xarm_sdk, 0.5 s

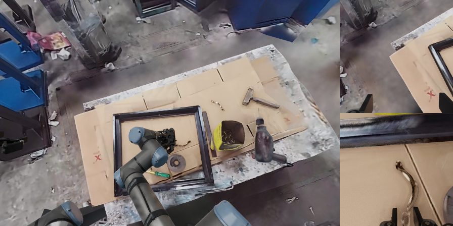R 546 -100 19, 16 -52 -84, -96 -29 0, 25. L 374 445 414, 46 0 -89, -1 -100 0, 87. Camera 352 -117 1098, 32 7 -95, 22 -98 0
right.set_servo_cartesian([545.8, -99.6, 19.5, -180.0, -33.0, -73.4])
right.set_gripper_position(245)
left.set_servo_cartesian([374.4, 445.4, 413.9, -179.7, -27.2, -0.7])
left.set_gripper_position(846)

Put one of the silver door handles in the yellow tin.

right.set_servo_cartesian([545.7, -99.7, 15.0, -180.0, -33.0, -73.4])
right.set_gripper_position(241)
